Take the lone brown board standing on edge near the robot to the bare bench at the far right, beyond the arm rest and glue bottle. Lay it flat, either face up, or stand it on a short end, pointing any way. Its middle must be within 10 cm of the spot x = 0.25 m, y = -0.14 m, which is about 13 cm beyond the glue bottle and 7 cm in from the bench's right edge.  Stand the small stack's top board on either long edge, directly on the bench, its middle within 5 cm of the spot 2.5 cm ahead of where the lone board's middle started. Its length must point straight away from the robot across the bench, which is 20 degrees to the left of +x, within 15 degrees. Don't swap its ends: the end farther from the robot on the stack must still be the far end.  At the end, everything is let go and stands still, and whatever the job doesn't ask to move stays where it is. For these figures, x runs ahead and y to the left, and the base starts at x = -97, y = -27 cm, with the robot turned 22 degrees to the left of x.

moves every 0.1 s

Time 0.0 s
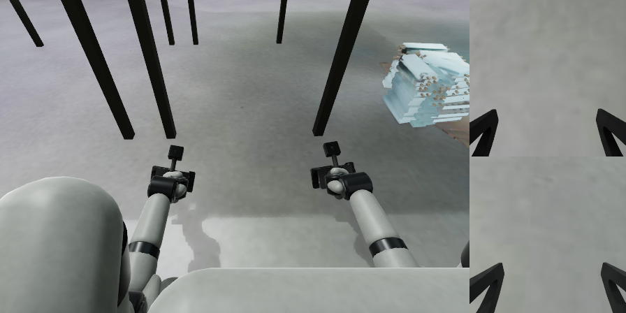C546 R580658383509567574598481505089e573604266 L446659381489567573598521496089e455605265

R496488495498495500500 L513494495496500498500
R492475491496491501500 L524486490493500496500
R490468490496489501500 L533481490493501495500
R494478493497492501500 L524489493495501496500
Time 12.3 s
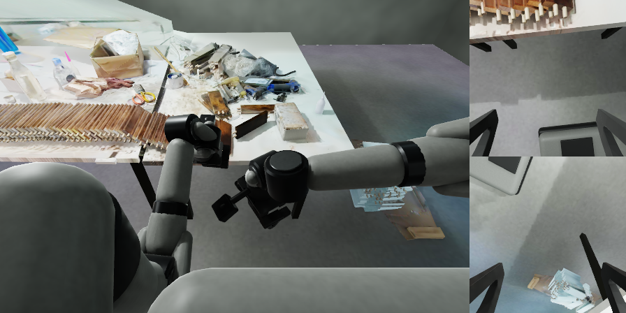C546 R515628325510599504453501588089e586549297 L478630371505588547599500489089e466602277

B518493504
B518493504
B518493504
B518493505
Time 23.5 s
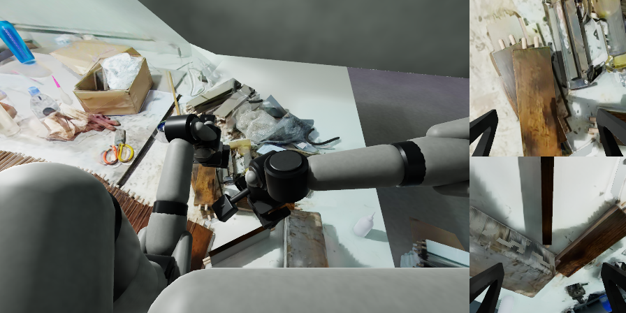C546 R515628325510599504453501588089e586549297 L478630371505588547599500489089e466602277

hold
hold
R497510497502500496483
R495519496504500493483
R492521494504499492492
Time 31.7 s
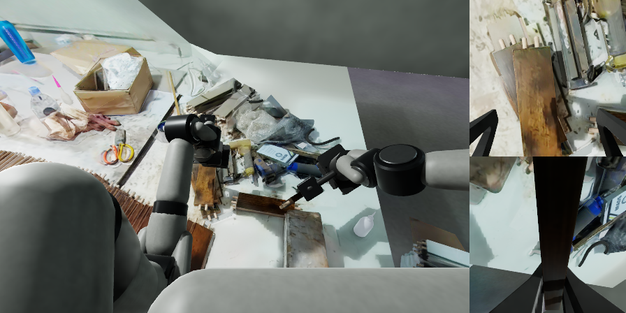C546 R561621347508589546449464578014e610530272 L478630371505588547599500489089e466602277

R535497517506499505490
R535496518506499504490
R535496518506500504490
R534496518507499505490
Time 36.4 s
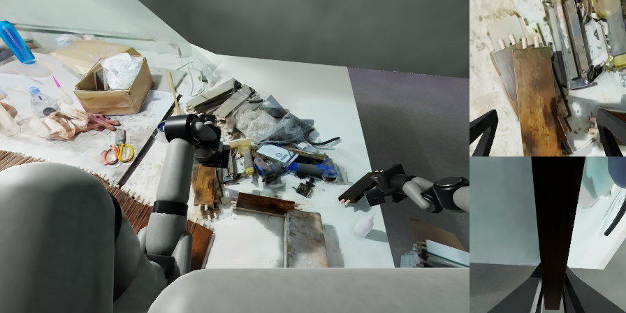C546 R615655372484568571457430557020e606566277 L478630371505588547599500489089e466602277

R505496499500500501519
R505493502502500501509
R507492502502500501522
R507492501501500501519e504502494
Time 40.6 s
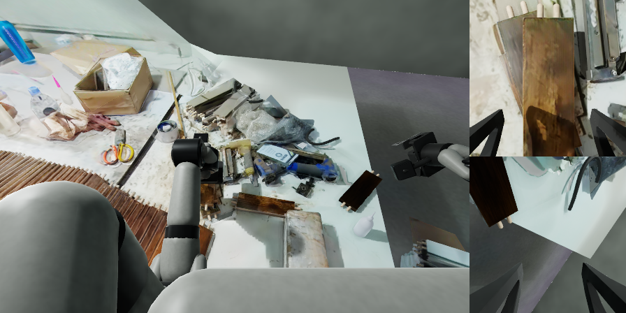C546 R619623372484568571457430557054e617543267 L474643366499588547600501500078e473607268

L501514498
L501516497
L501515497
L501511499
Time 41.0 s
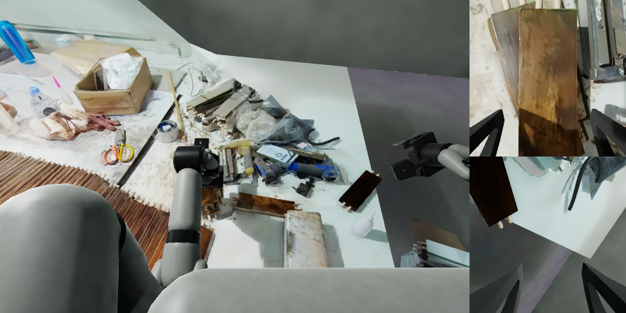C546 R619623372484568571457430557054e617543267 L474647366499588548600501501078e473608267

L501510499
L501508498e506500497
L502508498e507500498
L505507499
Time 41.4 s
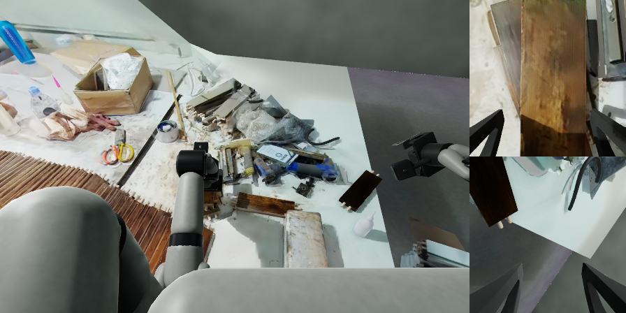C546 R619623372484568571457430557054e617543267 L473651365498588547600502501078e475608266

L505507501
L504507500
L503504499499501499492
L503502499500501499492
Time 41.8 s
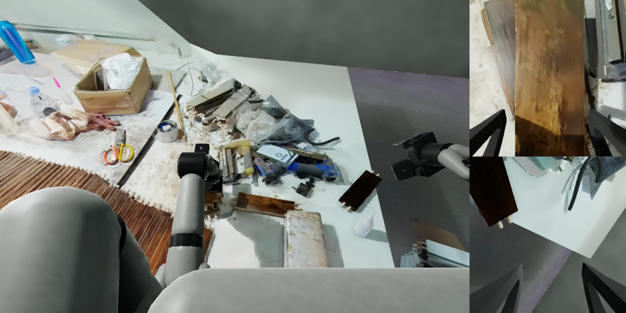C546 R619623372484568571457430557054e617543267 L474653366498588547600502501072e475608265

L502501500500500499485
L502501499500500499485
L502500500500501500485
L502501500499501500485
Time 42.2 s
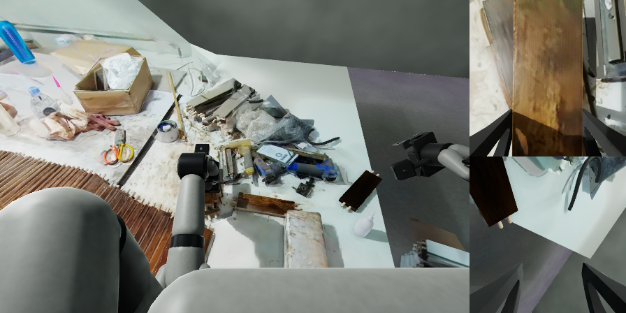C546 R619623372484568571457430557054e617543267 L474653365499588548600501501059e475608265

L502501500499501500492
L502501499500501500492
L502501499499501500492
hold
hold
L502501500
L502501499
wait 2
L502485500500500499490
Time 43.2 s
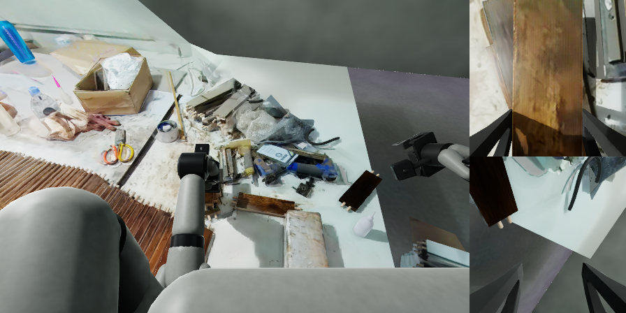C546 R619623372484568571457430557054e617543267 L474653365499588547600501501059e475608266

L501470500500500498490
L501460502501501497490
L503468506502501497490
R486497494497496500500 L502472504502501494490
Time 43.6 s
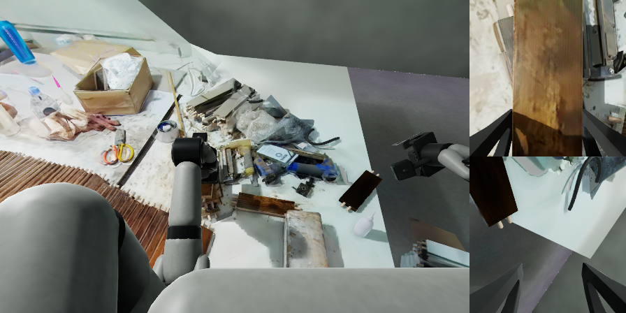C546 R619623371483568571457430557054e617542266 L474642365502589546600498500059e474607268

R471496489495493499500 L502471500501501489490
R464494487493492498500 L501465502501500487490
R466494487493492498500 L497469499501501489490
R468492486493492497500 L499476495500501489490
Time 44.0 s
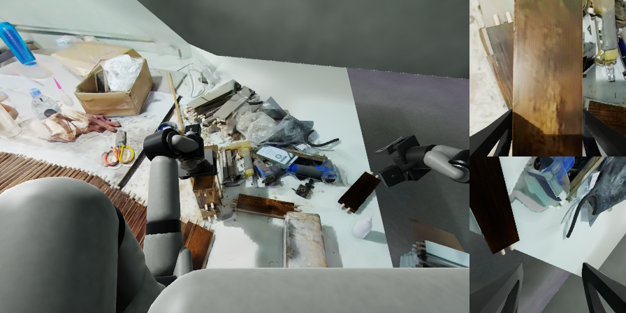C546 R606625366477574563451435558054e617540265 L476634365518586547598480499059e469606270

R467491487494492497500 L502484491500502488490
R466492486493492497500 L505487488500502487490
R467493487493492497500 L505491486500502489490
R469494486493492496500 L506494484499502489490
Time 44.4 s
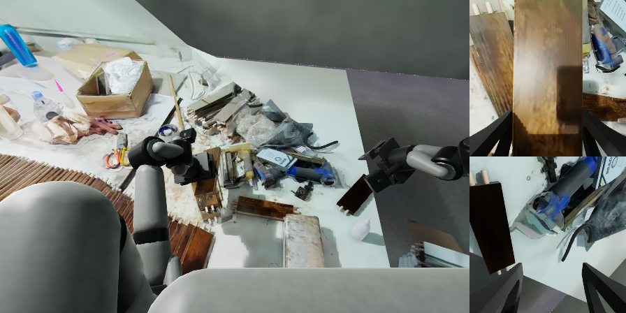C546 R591626360473581551442444559054e617537265 L479634360537581546592461496059e465608266

R467494485493492496500 L508494483499503487490
R464493487494492497500 L507495483500503488490
R467494487494492497500 L506498482499502489490
R466495486493492497500 L509498482499503487490
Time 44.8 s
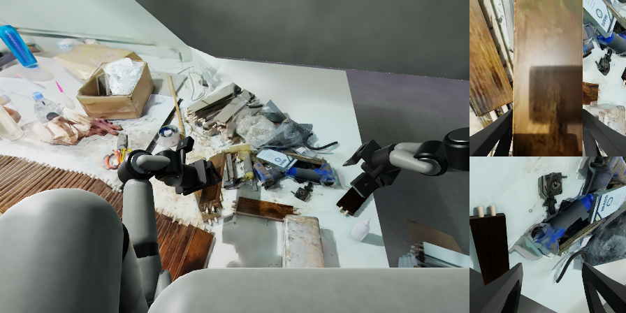C546 R579625354473587541433453557054e617535265 L483633353553573543583444493059e463609260

R465495486493493497500 L508498482499503488490
R462494487493492497500 L508498482499503488490
R461495486493492498500 L510497482499503487490
R462494487494493498500 L509497482499503487490
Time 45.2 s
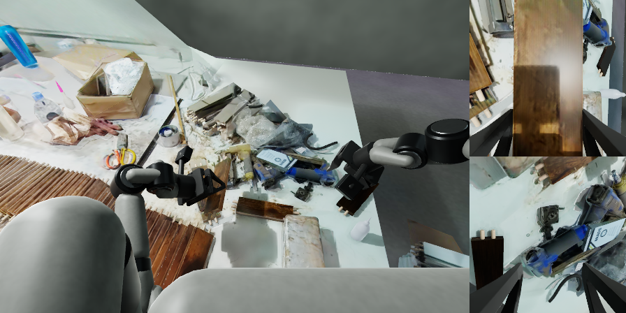C546 R566623349474592529425462554054e616535267 L487633346567563539571430492059e461610255

R461495485493492497500 L509497481499504487490
R461494485493492497500 L509497481499504487490
R462493487494493497500 L508497482498503488490
R462494487494493497500 L508498482498502487490
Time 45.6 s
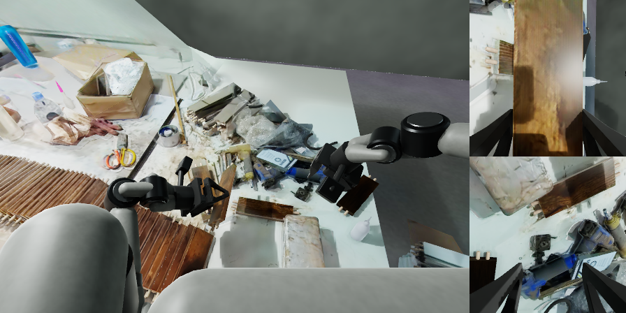C546 R552622343476596517418471550054e614536271 L491633339579551534557418490059e458610249

R462495486493493497500 L510497482498503486490e476495482
R462494486493493497500 L508499481497503487490e471492482
R461493486494493497500e491513516 L509502479496504489490
R461493486494493497500e489514517 L510500480497504488490
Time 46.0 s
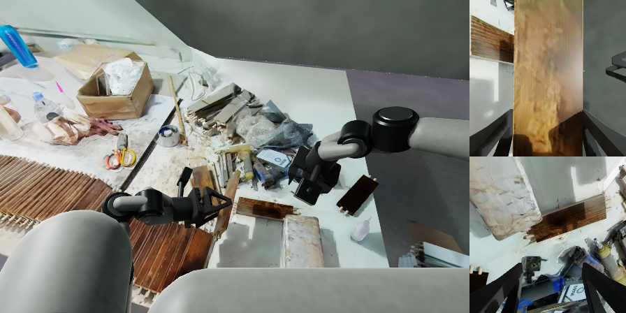C546 R538620337481598505413480544054e610540277 L494633332588537530541409491059e450609243

R461494486493494497500 L512498480497504486490e478491486
R462494487494494497500 L510500481497503487490e475489487
R462493486494493497496 L508500479496504488490
R463494485494494496500 L509499480496504487490
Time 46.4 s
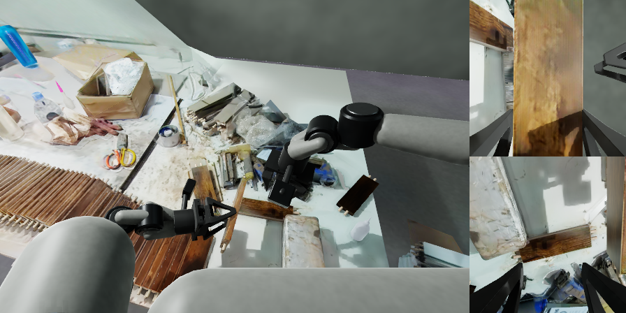C546 R523618331485599495408489538052e604545284 L498632324595521524523403493059e444606238

R466495487495494496500 L510498482496503488490e482490493
R476496491496496498500 L506500488497502493490e481489495
R481496493497497498500 L503500489497502494490
R483497493497498497500 L504498491498501493490
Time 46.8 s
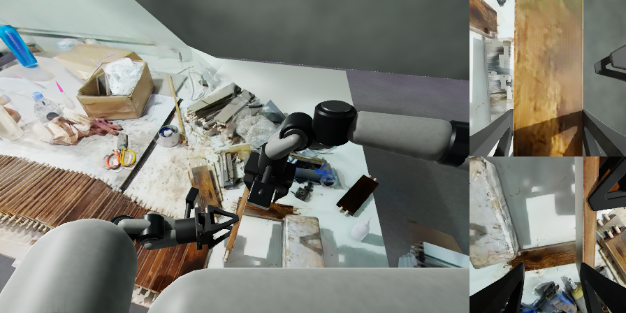C546 R515617328489599490406493534050e599548289 L500632320597512521513401496059e439604236

R483497492497497497500 L506498491498502494490e489493498
R484497493497497498500e486492511 L504500492498501495490e487491499
R488497496498498498500e488488510 L502499493499501496490
R490496499 L502497495499501496490
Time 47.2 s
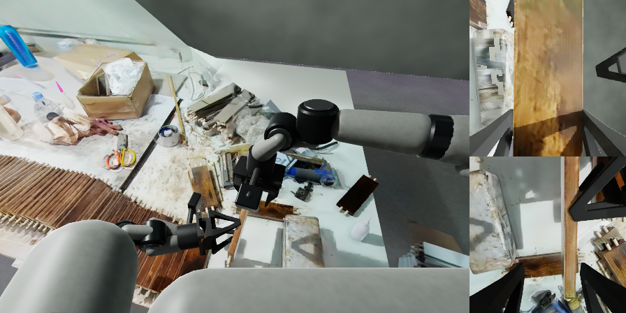C546 R510617326494599485405499532050e594547294 L502632317598505520505400498059e436602236

R489495498500499500500 L503498495499501497490
R491498495498499499500 L502499495499501497490
R491499496e490491507 L503498494499501497490e493494501
R492499497499498499500e490488507 L503499494498501497490e492494501
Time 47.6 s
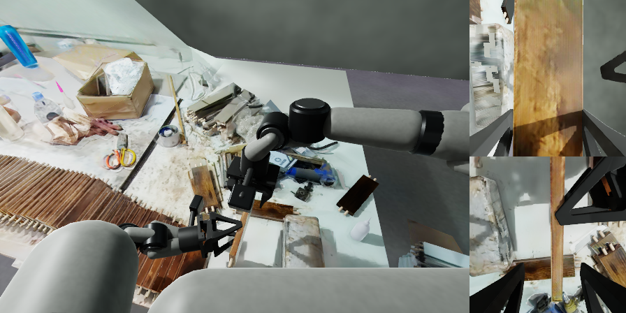C546 R507617324495598483405500531050e591546295 L503632315598502518502400499059e436601236

R493496500 L501498497
R495496500 L500498500
R497499499 L501497500
R497499499 L501497500
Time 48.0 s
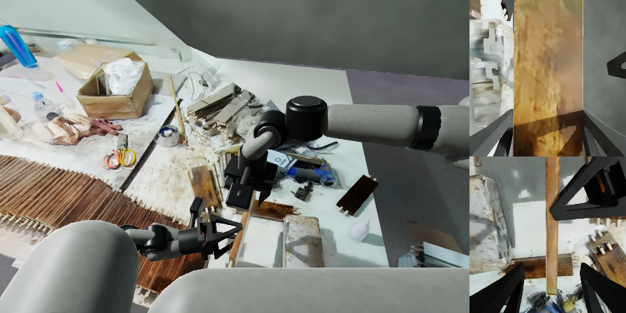C546 R506616324495599484405500530050e590544296 L503633314598501518501400500059e435601235

R497499499 L501497500
R497499499 L501497500
R497499498 L500497500
R499499499 L500497500
L500497500
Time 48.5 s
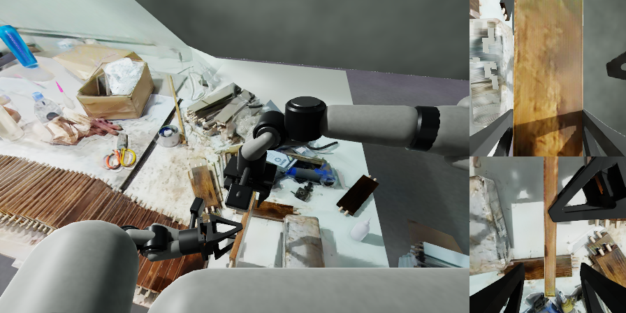C546 R506616324495598483404500530050e590544296 L503633314598501518501400500059e435600236

L500497500
L500498500
hold
L500498500
L500498500
hold
L500498500
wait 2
R500511500
R501520499
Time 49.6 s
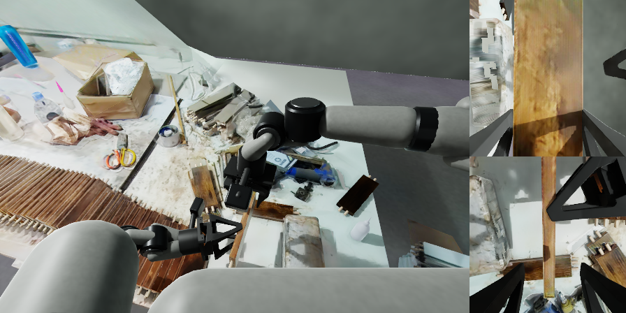C546 R506618324494598483405500531050e590545296 L503633314598500518500400500059e434600236

R501523497
R500517498
R499512500500498500494
R499511499500498500494e495500502
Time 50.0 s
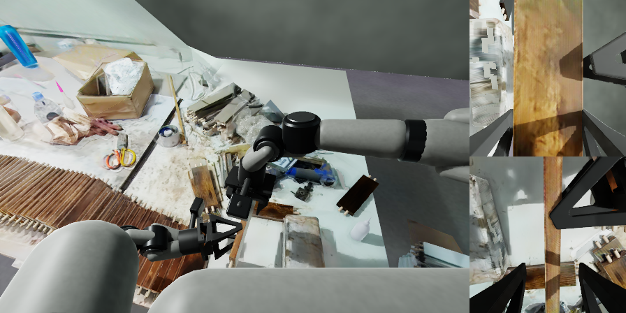C546 R506625324494598482405500531046e589548297 L503633314598500518500400500059e434600236

R499510499501499500492e496499502
R499507500501499500495
R499504503
R499506501
